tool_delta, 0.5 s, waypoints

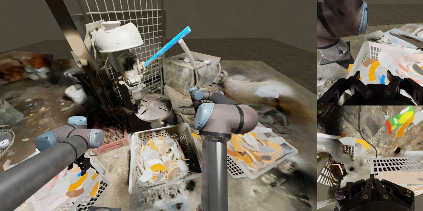R 376 758 566, 30 77 -56, 93 -11 35, 0. L -476 654 159, -19 83 -52, -95 -3 30, 88. Camera 1016, -2 69 72, 100 3 0

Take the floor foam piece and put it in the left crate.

R524494519500499499552 L500501499501499500500
